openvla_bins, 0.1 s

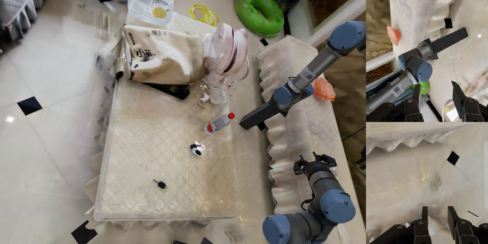R 860 207 1003, -43 68 59, -6 63 -77, 26. L 502 139 833, 29 -30 91, -86 34 38, 42. Camera 945, 38 -38 -84

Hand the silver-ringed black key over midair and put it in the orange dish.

93 121 119 122 133 140 75 128 128 128 128 128 128 122
